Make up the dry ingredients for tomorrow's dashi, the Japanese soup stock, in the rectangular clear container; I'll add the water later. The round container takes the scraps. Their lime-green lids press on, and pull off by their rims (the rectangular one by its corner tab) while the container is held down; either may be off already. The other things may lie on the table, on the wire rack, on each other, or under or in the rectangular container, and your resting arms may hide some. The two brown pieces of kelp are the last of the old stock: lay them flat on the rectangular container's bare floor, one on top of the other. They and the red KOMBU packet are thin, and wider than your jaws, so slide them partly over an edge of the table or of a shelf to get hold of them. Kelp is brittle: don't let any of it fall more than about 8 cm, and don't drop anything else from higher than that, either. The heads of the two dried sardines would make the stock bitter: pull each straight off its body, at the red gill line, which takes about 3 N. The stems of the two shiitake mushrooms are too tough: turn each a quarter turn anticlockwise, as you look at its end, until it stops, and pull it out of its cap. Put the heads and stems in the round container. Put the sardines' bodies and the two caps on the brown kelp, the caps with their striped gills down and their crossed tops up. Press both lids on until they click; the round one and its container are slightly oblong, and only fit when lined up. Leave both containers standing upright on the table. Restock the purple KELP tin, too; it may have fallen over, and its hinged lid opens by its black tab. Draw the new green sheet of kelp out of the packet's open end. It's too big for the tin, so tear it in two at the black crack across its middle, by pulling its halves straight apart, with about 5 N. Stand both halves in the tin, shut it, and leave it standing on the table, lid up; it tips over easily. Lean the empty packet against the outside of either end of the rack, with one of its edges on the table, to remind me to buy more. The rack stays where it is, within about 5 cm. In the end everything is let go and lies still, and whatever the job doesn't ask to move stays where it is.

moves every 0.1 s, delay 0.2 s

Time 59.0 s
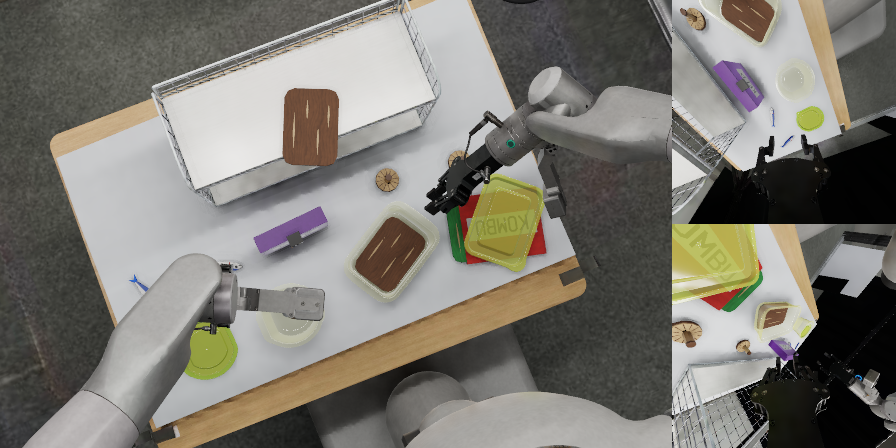C586 R532806283441567455481434428023e622710279 L457799248500600500496500400050e423690192

R473488514487513501500
R472488515487514502500
R472488515488514502500e490514499
R474489515488513501500
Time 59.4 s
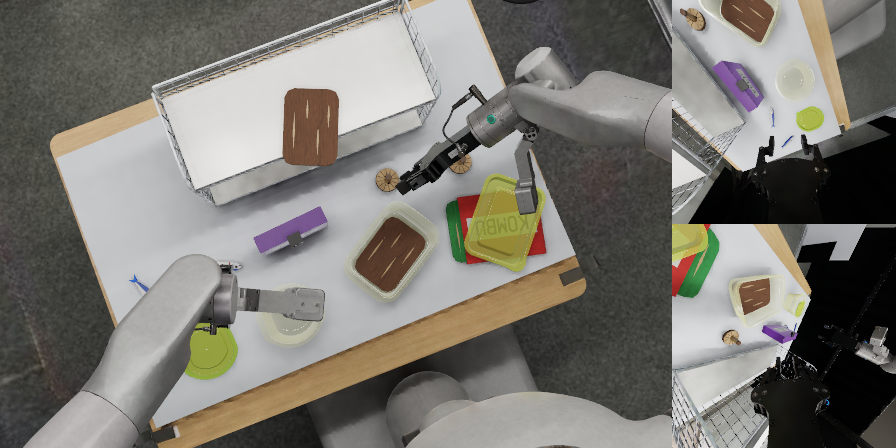C586 R520800289430556456470421447023e617714280 L457799248500600500496500400050e423691192

R475489513488512502500
R479491510490510501500
R483493508492508501500 Le499504497
R490496504496504501500 Le499504497
